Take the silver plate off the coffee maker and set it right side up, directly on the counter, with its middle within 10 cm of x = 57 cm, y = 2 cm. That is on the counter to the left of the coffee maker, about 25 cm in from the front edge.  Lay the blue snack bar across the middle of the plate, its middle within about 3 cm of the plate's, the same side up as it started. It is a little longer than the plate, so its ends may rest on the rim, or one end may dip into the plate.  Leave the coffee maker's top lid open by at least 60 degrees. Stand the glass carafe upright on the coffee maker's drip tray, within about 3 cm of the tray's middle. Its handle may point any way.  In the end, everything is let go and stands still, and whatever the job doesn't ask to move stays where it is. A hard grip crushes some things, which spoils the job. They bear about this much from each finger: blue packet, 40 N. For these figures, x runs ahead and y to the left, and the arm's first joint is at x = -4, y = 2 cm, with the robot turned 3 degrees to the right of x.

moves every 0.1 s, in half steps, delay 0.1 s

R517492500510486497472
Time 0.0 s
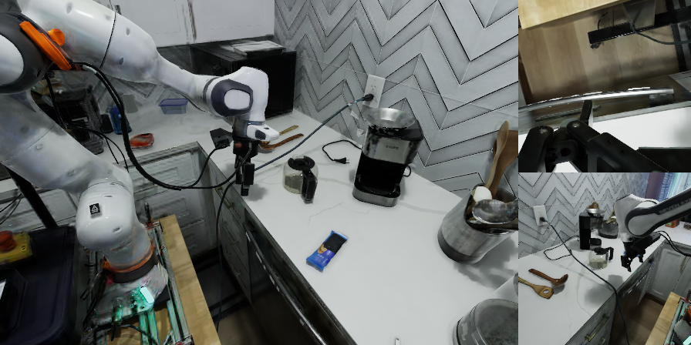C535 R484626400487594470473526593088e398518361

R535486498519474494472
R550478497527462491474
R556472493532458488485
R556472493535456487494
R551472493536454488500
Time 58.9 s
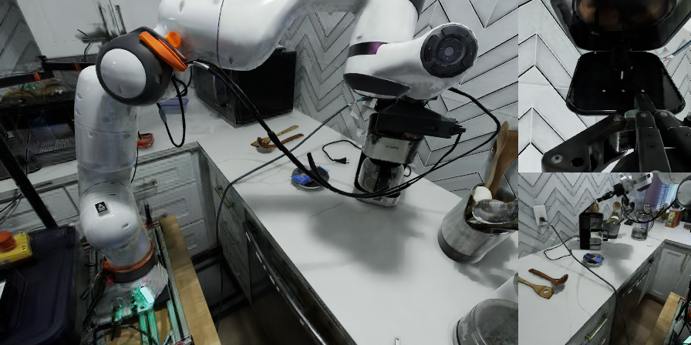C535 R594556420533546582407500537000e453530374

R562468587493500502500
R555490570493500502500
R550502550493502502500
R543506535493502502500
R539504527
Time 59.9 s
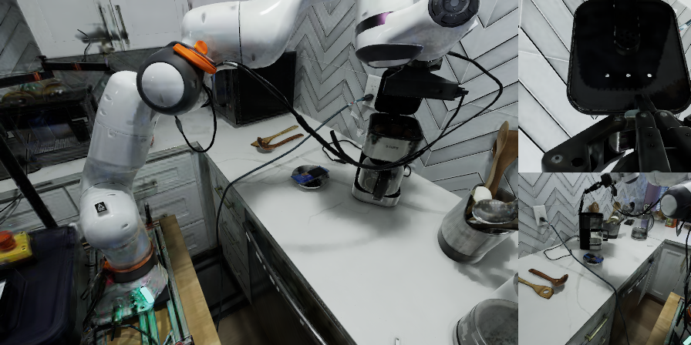C535 R601548436533548581407500537000e461538379

R525510513
R522512510
R520512510
R518512509
R514510507
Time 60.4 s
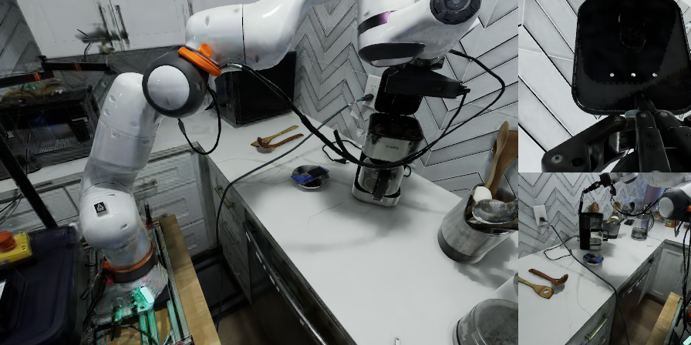C535 R602548437533549581408500538000e463539380

R511506506
R505498504
R499494502
R496492500
R494494500
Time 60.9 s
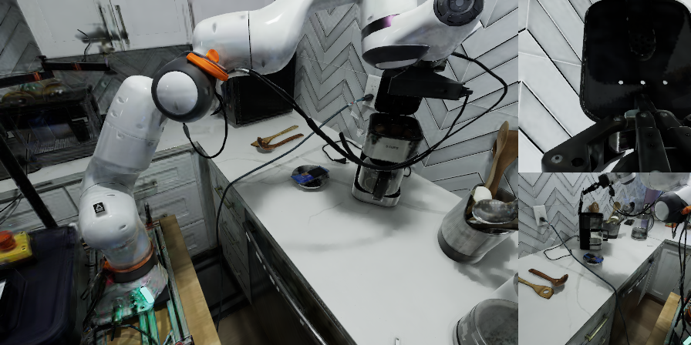C535 R605550437533550580408501538000e466542380

R494498500
R496500500
R496500500
R496500500
R496500499
R496500499
R496500499
R496500499
R496500499
R496500499
R496500500
R496498500
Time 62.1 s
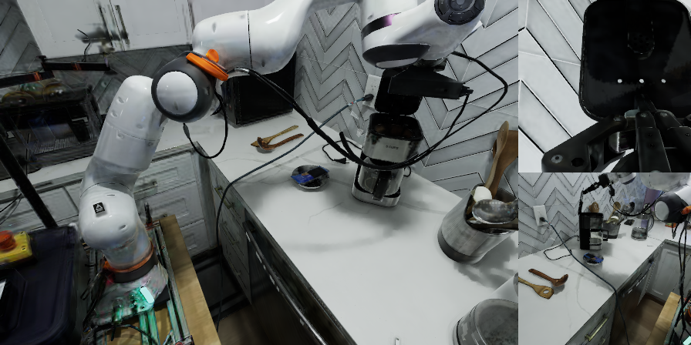C535 R605550437533550580407500538000e466542380

R497498503
R497498503
hold
hold
hold
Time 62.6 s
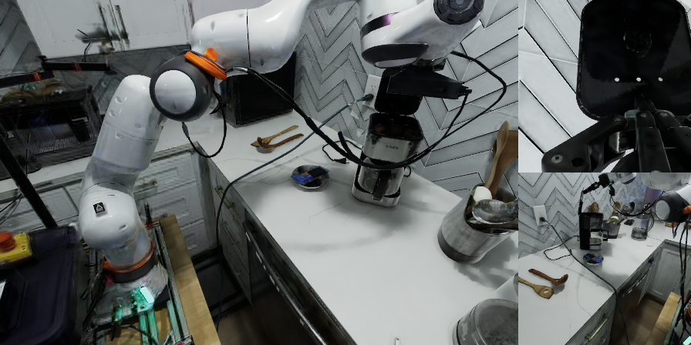C535 R604549438533550580407500538000e465541380

hold
hold
R491484471501500498540
R482468446501500498540
R470452421501500498540
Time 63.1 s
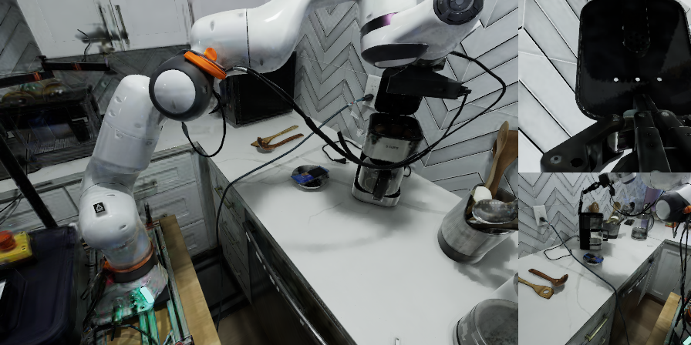C535 R603548436533549581408500538011e464540379

R461444404498498499540
R457444397496498499540
R457448399496498500540
R469470429496498500540
R482490457496498500540
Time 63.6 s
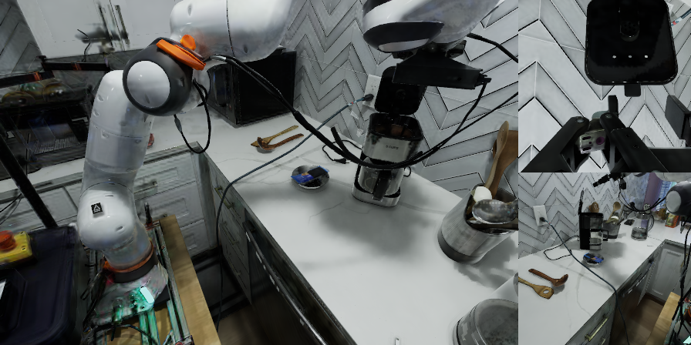C535 R597536420533547582408499538057e460535374

R494506481494500500531
R500516494494500500521
R501516496494500500512
R501512496494500500500
R502506494
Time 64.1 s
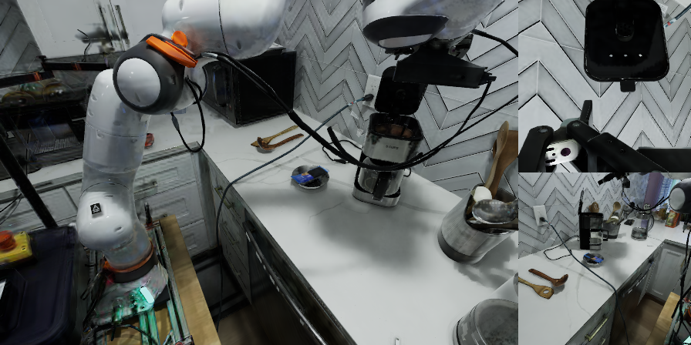C535 R596536418533548581407499538088e458534372

R502502494
R503500497
hold
R503498499
R503498499
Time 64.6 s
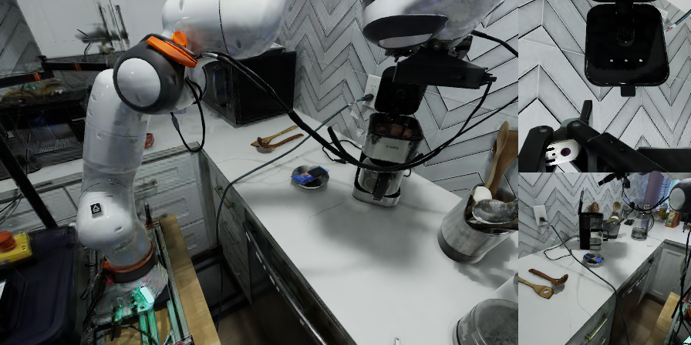C535 R596537418533549581407500538088e458534372

R503496499
R503498499
hold
hold
hold
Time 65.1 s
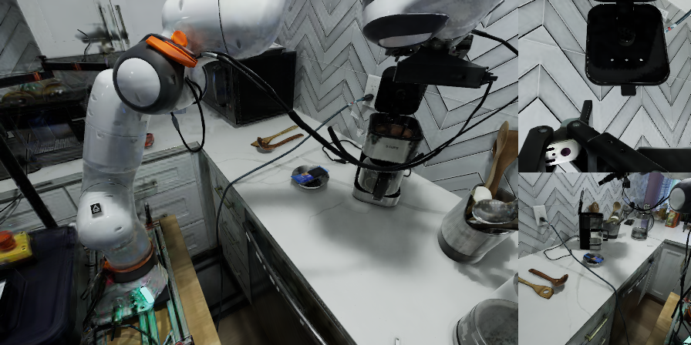C535 R596537417533549581407500538088e458534372

hold
hold
hold
hold
hold
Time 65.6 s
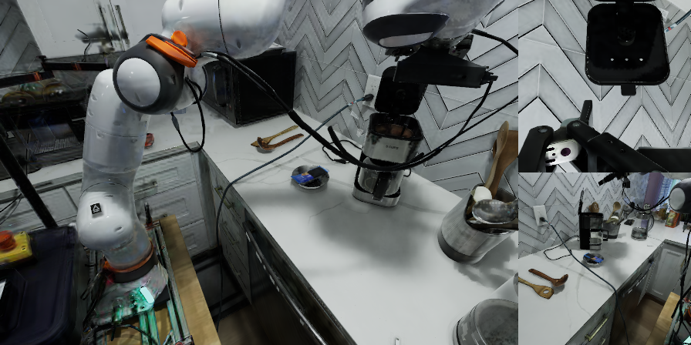C535 R596537417533549581407500538088e458534372

done
